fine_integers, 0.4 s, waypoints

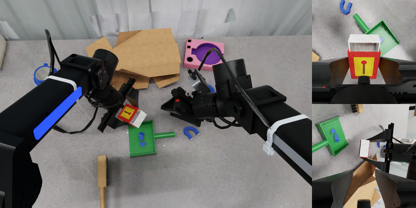R 337 -88 207, 24 72 -65, 21 61 76, 41. L 371 17 116, -16 -41 -90, -78 61 -14, 52. Camera 139 -20 740, 38 -6 -92, -12 -99 1
33740,-8823,20729,4471,27001,12444,4053,37060,1666,11613,11786,-25200,4467,5190

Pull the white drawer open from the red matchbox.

35447,-3862,16113,4507,26980,12450,4211,37456,2048,11368,16088,-22420,3531,4514
